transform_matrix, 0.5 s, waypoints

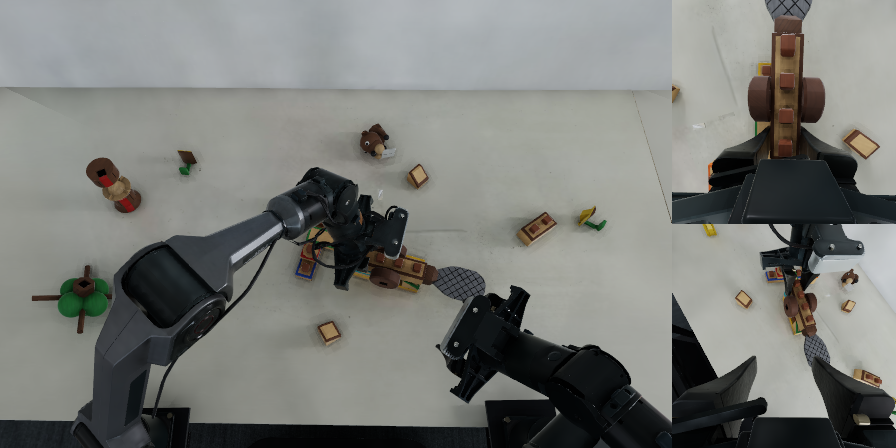R 152 -172 161, 44 36 -82, 81 -55 20, 69. L 294 -42 68, -6 -26 -96, -96 27 -1, 31. Camera 2 2 849, 42 1 -91, 1 -100 0
right matrix: 0.377 0.814 0.443 0.152 0.758 -0.545 0.358 -0.172 0.532 0.201 -0.822 0.161; gripper: 0.069
left matrix: -0.262 -0.963 -0.059 0.294 -0.928 0.268 -0.260 -0.042 0.266 -0.014 -0.964 0.068; gripper: 0.031

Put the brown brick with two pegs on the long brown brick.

right matrix: 0.383 0.814 0.438 0.153 0.758 -0.547 0.355 -0.172 0.529 0.196 -0.826 0.161
left matrix: -0.261 -0.961 -0.086 0.290 -0.935 0.274 -0.226 -0.037 0.241 0.021 -0.970 0.062; gripper: 0.000
